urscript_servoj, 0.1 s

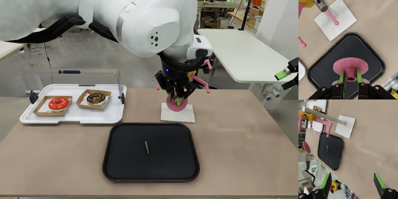R joints 2 -13 -28 -123 37 95 -46, 461 -463 254, 10 68 -73, 26 -72 -64, 88. L joints -41 2 -10 -105 6 121 -13, 397 -84 229, 17 -14 -98, -63 -78 0, 26. Camera -56 14 581, 79 -2 -62, -1 -100 2
servoj([0.0294, -0.2255, -0.4854, -2.1483, 0.6509, 1.6654, -0.7952]) # right
rq_move(0) # right
servoj([-0.7116, 0.0297, -0.1779, -1.8367, 0.0996, 2.1179, -0.2324]) # left
rq_move(179) # left

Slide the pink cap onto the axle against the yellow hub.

servoj([0.0303, -0.2274, -0.4914, -2.1460, 0.6512, 1.6641, -0.8075]) # right
servoj([-0.7685, 0.0635, -0.1994, -1.8217, 0.4321, 2.1747, -0.6836]) # left
rq_move(255) # left
